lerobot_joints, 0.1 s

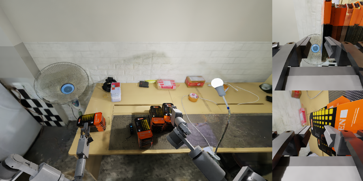R joints 111 -97 -104 -84 148 -63 -40, 674 -269 215, 79 -11 -60, -59 11 -80, 33. L joints 66 79 17 -57 43 104 -60, 579 353 164, 99 16 1, 1 -5 -100, 34. Torso joints 147. Base. Camera 103 0 920, 76 0 -65, 0 -100 0
{"right_j1.pos": 111.0, "right_j2.pos": -97.4, "right_j3.pos": -104.4, "right_j4.pos": -84.1, "right_j5.pos": 147.7, "right_j6.pos": -63.4, "right_j7.pos": -39.5, "right_grip.pos": 44, "left_j1.pos": 66.0, "left_j2.pos": 78.9, "left_j3.pos": 16.6, "left_j4.pos": -57.1, "left_j5.pos": 43.1, "left_j6.pos": 104.4, "left_j7.pos": -60.3, "left_grip.pos": 45, "t1.pos": 147.1, "forward.pos": 0.0, "left.pos": 0.0, "turn_left.pos": 0.0}

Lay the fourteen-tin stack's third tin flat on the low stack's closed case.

{"right_j1.pos": 110.6, "right_j2.pos": -97.9, "right_j3.pos": -104.4, "right_j4.pos": -84.9, "right_j5.pos": 147.6, "right_j6.pos": -64.3, "right_j7.pos": -39.9, "right_grip.pos": 46, "left_j1.pos": 65.2, "left_j2.pos": 78.6, "left_j3.pos": 16.4, "left_j4.pos": -56.3, "left_j5.pos": 42.7, "left_j6.pos": 103.1, "left_j7.pos": -60.6, "left_grip.pos": 46, "t1.pos": 147.1, "forward.pos": 0.0, "left.pos": 0.0, "turn_left.pos": 0.0}
